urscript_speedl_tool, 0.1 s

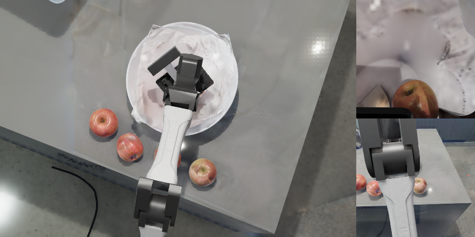R 45 1216 394, 1 84 55, 79 -34 52, 71. Camera 1301, 0 97 24, 100 0 0

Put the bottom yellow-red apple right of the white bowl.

speedl(in_tool([0.059, 0.064, -0.183, -0.26, 0.18, 0.30]), a=5)
rq_move(68)
